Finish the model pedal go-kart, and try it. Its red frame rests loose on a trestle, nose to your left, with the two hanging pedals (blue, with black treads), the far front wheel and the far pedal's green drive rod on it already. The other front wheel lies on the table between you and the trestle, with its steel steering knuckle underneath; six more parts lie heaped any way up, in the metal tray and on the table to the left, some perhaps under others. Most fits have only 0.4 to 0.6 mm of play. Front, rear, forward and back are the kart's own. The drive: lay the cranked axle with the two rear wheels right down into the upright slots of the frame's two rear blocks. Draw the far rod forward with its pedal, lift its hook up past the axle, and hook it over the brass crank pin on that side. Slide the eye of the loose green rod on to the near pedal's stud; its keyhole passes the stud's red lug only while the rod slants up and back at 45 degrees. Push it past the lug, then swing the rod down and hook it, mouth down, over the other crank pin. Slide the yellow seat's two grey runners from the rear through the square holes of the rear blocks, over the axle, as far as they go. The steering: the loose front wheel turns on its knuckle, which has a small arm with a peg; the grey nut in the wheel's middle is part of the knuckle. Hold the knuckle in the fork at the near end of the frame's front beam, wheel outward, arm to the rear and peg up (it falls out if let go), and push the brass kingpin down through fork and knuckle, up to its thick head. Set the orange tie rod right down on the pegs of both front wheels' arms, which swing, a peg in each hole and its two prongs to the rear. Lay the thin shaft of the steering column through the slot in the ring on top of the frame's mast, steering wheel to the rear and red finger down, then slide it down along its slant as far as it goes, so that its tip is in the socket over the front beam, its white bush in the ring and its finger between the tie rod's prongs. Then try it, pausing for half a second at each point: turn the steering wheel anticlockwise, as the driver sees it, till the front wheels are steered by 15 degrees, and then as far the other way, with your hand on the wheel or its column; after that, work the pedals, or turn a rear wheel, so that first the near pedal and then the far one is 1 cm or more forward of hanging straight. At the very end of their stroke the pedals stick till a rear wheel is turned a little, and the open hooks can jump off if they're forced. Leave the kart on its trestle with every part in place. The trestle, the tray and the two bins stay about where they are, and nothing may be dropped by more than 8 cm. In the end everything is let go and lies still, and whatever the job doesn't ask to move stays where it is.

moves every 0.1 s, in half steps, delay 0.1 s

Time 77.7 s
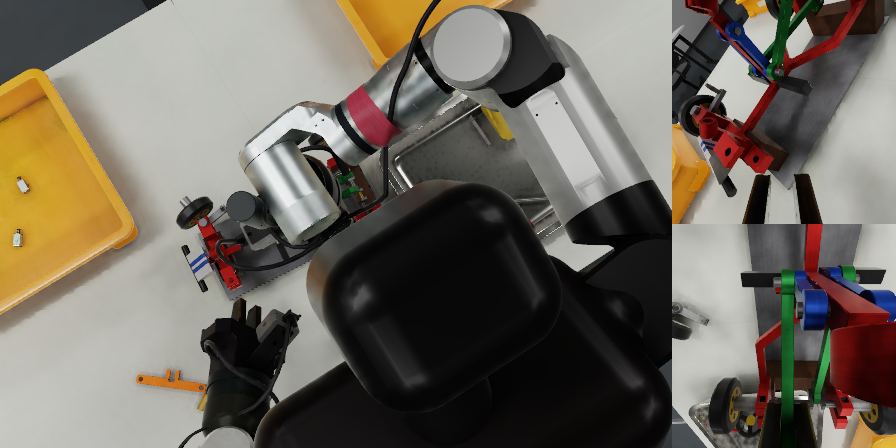C579 R495794316513599507453500589008e538702337 L467806282500552585577555467016e437737184

R507510504492500512493
R508510503494500513493
R508510503495500511493
R505508503495500508493
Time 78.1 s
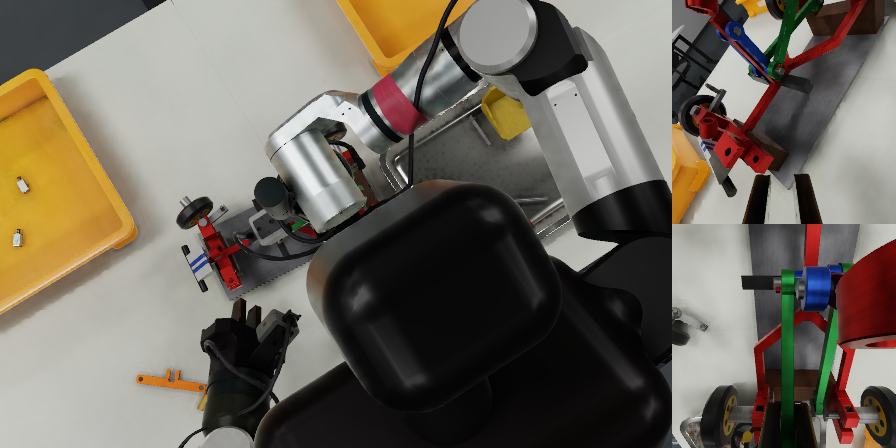C579 R496796317504600503453500588008e544703340 L467806282500552585577555467016e437737184

R505508503496500507493
R503506502496502507493
R504506500497502505493
R503506502497500505493
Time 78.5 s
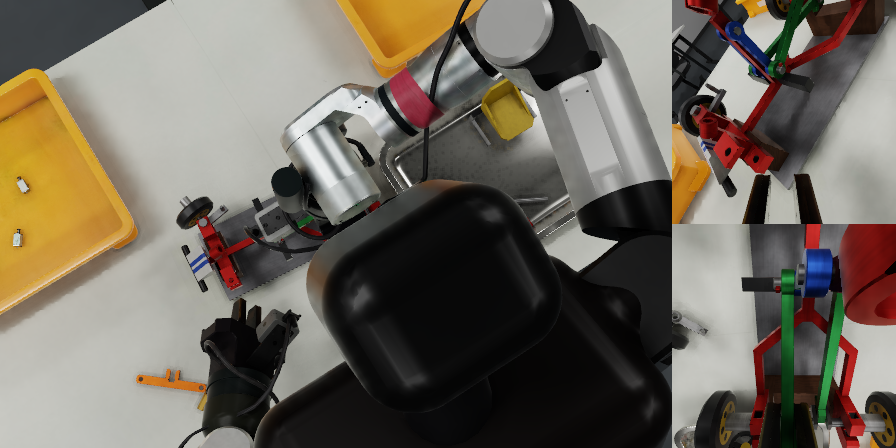C579 R497797317500600500454500589008e548703341 L467806282500552585577555467016e437737184

R502506501498500506493
R503504502498500506493
R503504502497500505493
R503504502497500505493
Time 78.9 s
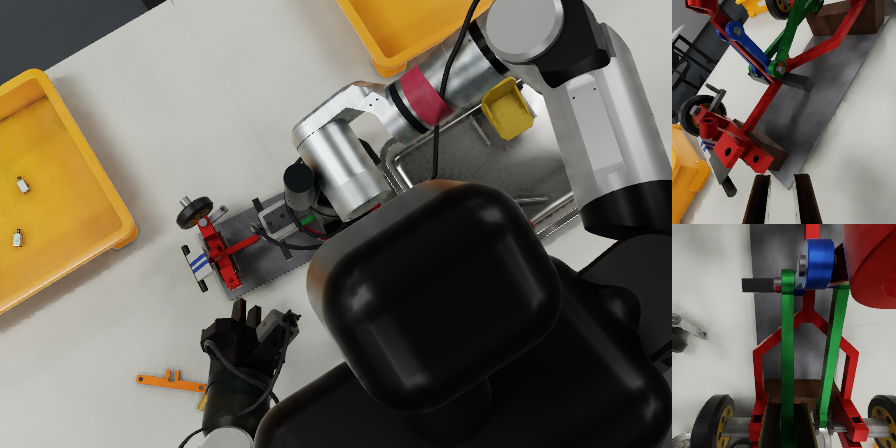C579 R497798317496600498454500589008e551704342 L467806282500552585577555467016e437737184

R502506501497500505493
R502506501497500505493
R502504501497500505493
R503504502498500506493
